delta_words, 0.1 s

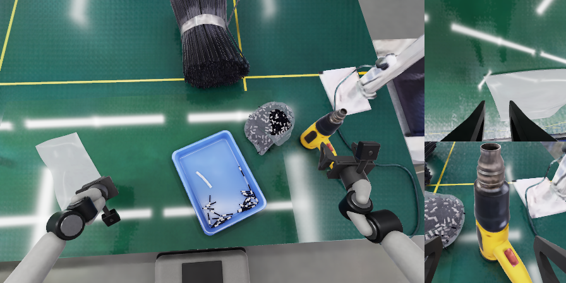R 386 652 210, 0 40 92, 100 0 0, 89. L -344 816 119, -32 86 39, -87 -10 -49, 23. Camera 852, 3 95 32, 100 -3 0

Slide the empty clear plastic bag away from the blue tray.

R right 0 open 1 L left 13 near 3 tipright 1 open 1
